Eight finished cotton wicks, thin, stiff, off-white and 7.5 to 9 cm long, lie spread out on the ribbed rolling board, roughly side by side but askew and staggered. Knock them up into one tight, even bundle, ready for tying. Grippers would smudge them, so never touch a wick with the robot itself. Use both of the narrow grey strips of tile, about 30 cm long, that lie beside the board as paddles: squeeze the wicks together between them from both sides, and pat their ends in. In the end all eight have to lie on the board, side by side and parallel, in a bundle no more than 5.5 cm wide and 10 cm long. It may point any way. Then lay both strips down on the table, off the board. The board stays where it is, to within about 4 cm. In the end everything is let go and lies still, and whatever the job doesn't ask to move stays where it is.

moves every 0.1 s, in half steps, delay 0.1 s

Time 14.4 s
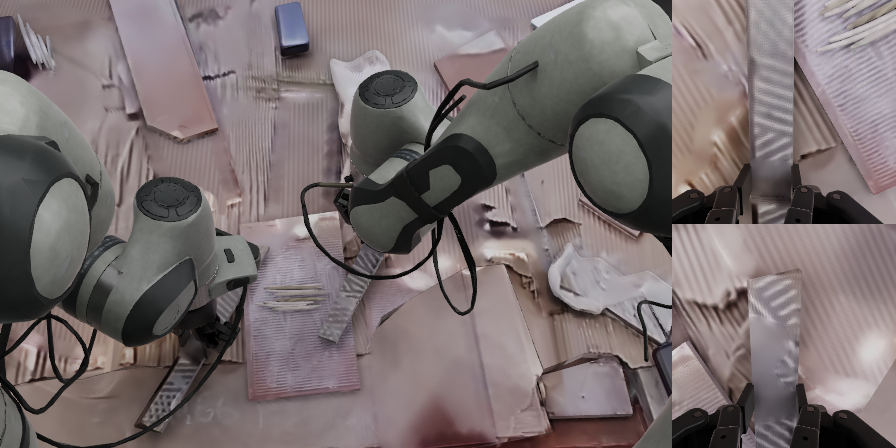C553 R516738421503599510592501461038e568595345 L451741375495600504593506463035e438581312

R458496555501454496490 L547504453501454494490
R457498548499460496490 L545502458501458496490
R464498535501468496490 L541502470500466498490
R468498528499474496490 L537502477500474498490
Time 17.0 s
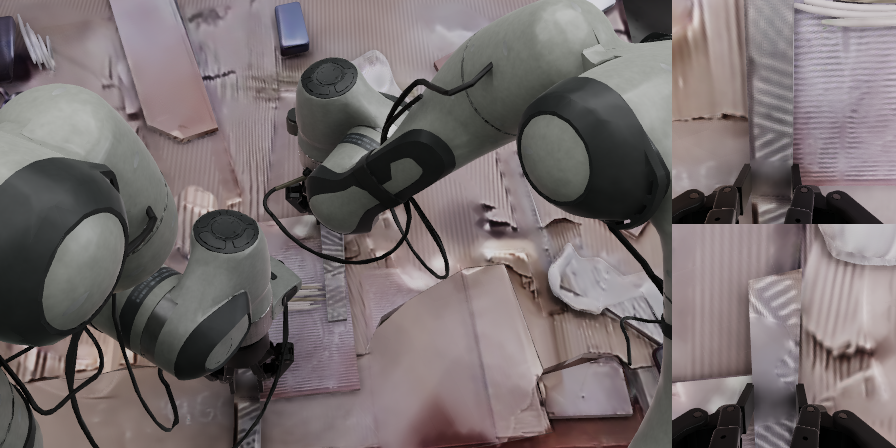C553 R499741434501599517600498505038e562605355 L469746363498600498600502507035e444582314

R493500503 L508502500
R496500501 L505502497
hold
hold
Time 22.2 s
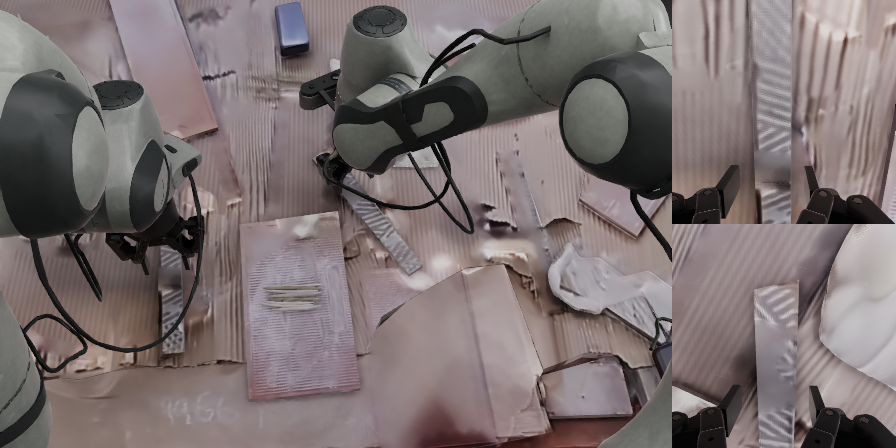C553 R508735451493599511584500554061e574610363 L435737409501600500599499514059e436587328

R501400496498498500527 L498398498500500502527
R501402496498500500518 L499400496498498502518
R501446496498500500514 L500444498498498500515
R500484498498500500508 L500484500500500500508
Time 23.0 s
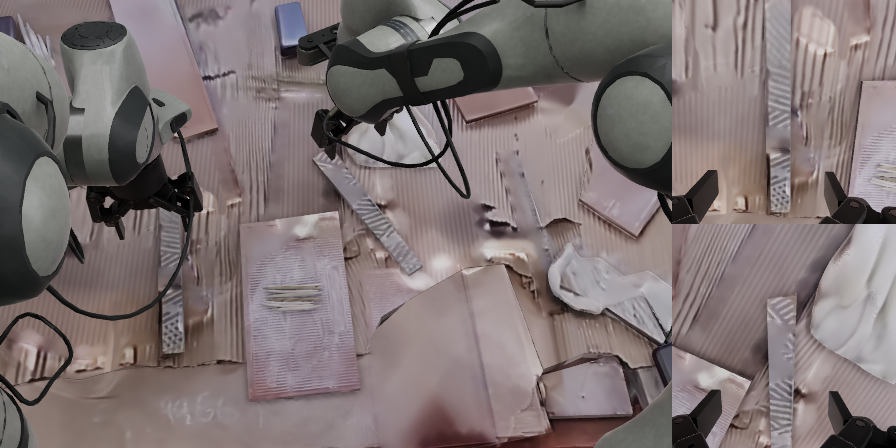C553 R508715450493599510584501554089e576601356 L435717408500600500599499514088e435581313

hold
hold
hold
hold
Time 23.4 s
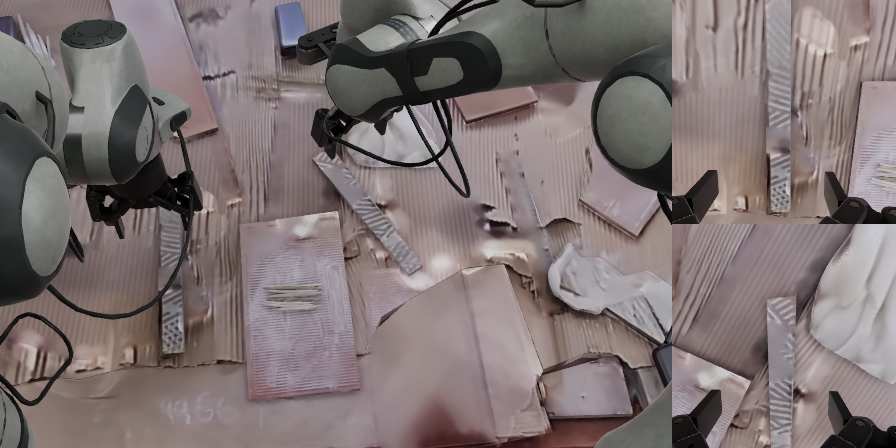C553 R508715450493599509584500554089e576601356 L435717408500600500599500514088e435581313

hold
hold
hold
hold
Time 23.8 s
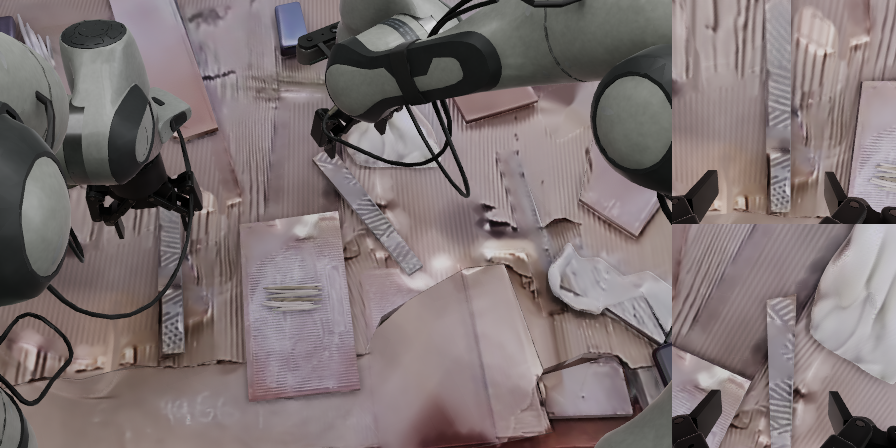C553 R508715450494599509584500554089e576601356 L435717408500600500599500514088e435581313

hold
hold
hold
hold
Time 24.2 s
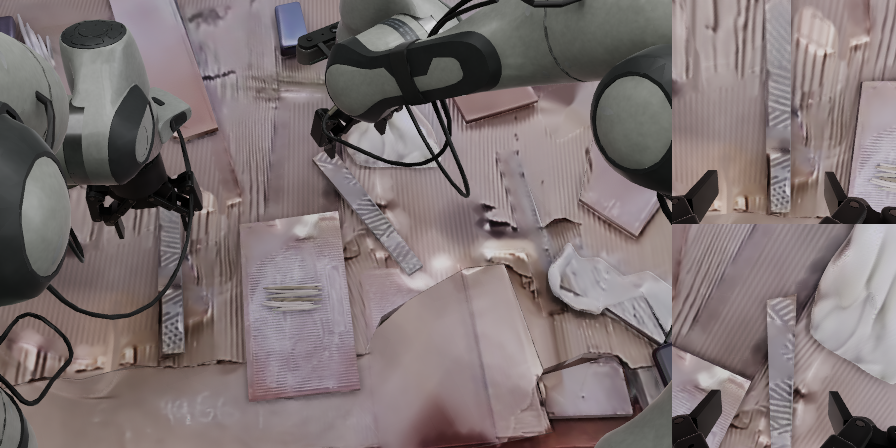C553 R508715450494599509584500554089e576601356 L435717408500600500599500514088e435581313

hold
hold
hold
hold
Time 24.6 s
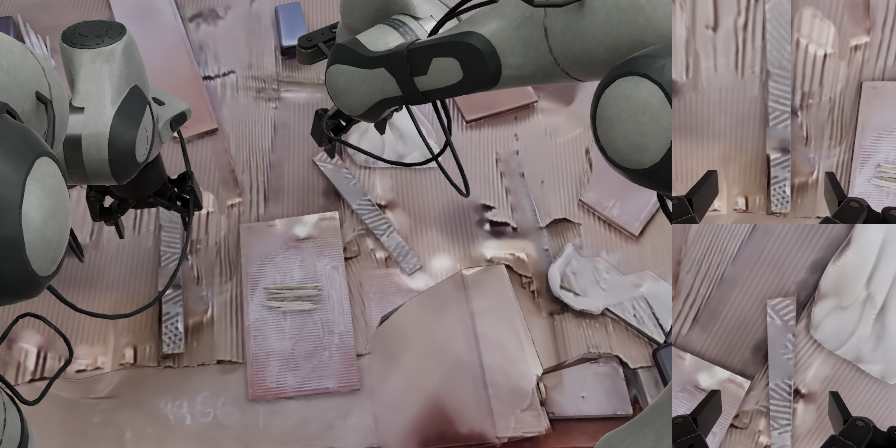C553 R508715450494599509584500554089e576601356 L435717408500600500599500514088e435581313

done
